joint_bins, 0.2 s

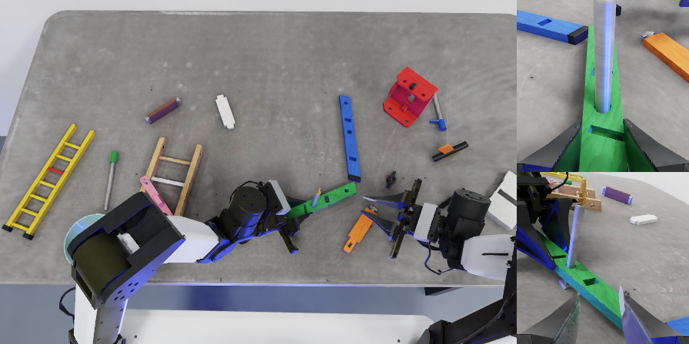R joints -14 97 22 31 -75 -56, 286 -206 73, 41 89 -21, 91 -37 18, 26. L joints -48 117 44 46 15 9, 292 -79 28, 38 -81 -45, -90 -43 1, 26. Camera 13 15 839, 41 1 -91, 2 -100 0

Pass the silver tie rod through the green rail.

128 128 128 128 128 128 75 128 132 128 132 128 128 0
